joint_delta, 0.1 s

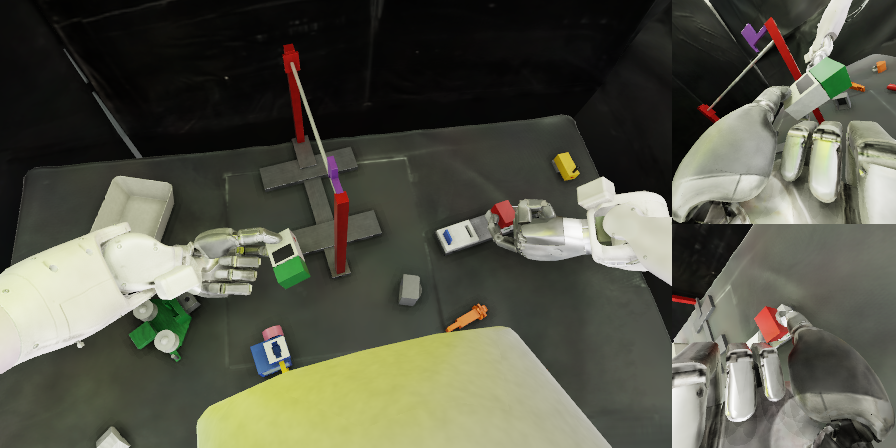R joints 73 -66 -16 70 130 -49 -33, 475 -344 57, 85 18 -49, 20 -98 -1, 25, tips -49 -79 198, -46 -112 198, -27 -77 97, -7 -79 92, 11 -86 82. L joints 100 -40 -50 79 54 33 -29, 432 73 179, -12 -95 27, -16 -25 -95, 25, tips -47 76 195, -48 112 195, -27 78 98, -5 80 94, 13 86 84. Camera 171 32 800, 41 -7 -91, -17 -99 0

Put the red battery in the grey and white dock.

R496505499493497502495475r500500500 L500500500500500500500475t500500500i500499500r500500500
